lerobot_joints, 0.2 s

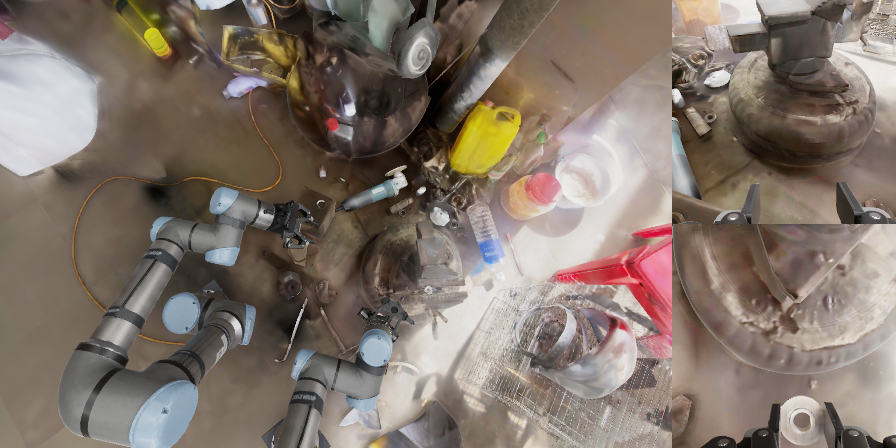R joints -53 -88 -131 -38 85 21, 452 -121 199, 23 6 -97, 25 -97 0, 33. L joints -49 -71 -137 -62 42 87, 451 210 305, 49 -56 -67, -74 -68 2, 55. Camera 366 -6 1352, 14 18 -97, 79 -62 0
{"right_j1.pos": -53.4, "right_j2.pos": -88.2, "right_j3.pos": -131.3, "right_j4.pos": -37.6, "right_j5.pos": 84.9, "right_j6.pos": 21.3, "right_grip.pos": 37, "left_j1.pos": -49.3, "left_j2.pos": -70.6, "left_j3.pos": -137.0, "left_j4.pos": -61.7, "left_j5.pos": 42.2, "left_j6.pos": 86.9, "left_grip.pos": 63}

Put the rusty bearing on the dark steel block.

{"right_j1.pos": -45.3, "right_j2.pos": -83.9, "right_j3.pos": -127.4, "right_j4.pos": -46.8, "right_j5.pos": 82.8, "right_j6.pos": 30.8, "right_grip.pos": 1, "left_j1.pos": -42.7, "left_j2.pos": -73.9, "left_j3.pos": -135.4, "left_j4.pos": -93.2, "left_j5.pos": 30.7, "left_j6.pos": 123.6, "left_grip.pos": 62}
